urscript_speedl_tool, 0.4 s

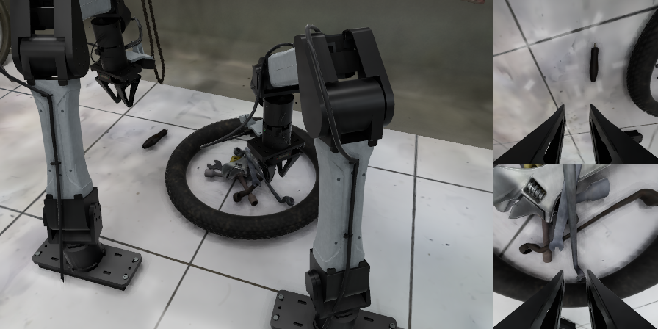R 59 576 627, 0 100 -2, 86 1 51, 33. L -300 505 817, 0 100 -1, 85 0 -52, 36. Camera 641, 0 66 75, 100 0 0

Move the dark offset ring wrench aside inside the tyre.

speedl(in_tool([0.001, -0.001, 0.015, 0.01, 0.01, -0.01]), a=5) # right
rq_move(185) # right
speedl(in_tool([0.000, 0.000, 0.000, 0.00, 0.00, 0.00]), a=5) # left
rq_move(160) # left
